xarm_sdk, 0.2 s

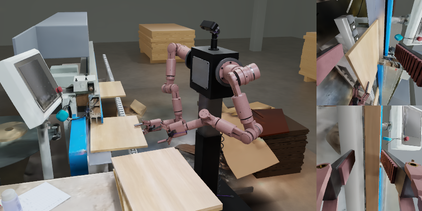R 412 -227 27, 100 5 -1, 1 0 100, 44. L 397 140 132, 82 -44 -37, 33 -17 93, 80. Camera 935 1679 923, -32 -88 -34, -94 34 0
right.set_servo_cartesian([412.3, -227.3, 27.0, 90.5, 0.0, 92.9])
right.set_gripper_position(455)
left.set_servo_cartesian([397.3, 140.2, 131.6, 111.7, 0.2, 61.9])
left.set_gripper_position(836)

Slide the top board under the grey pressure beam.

right.set_servo_cartesian([413.6, -212.4, 27.5, 90.4, 0.0, 91.6])
right.set_gripper_position(466)
left.set_servo_cartesian([397.4, 140.4, 131.3, 111.7, 0.3, 61.9])
left.set_gripper_position(850)
